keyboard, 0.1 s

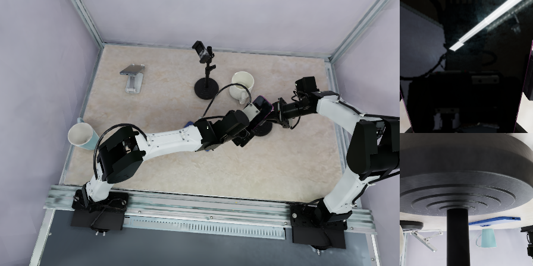R 267 809 387, -75 65 6, -8 0 -100, 16. L 175 762 329, 61 64 46, 62 -2 -78, 71. Camera 883, 1 93 37, 100 -1 0

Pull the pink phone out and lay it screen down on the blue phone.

R> a1 s1 x16 L> a2 r3 s1 x41
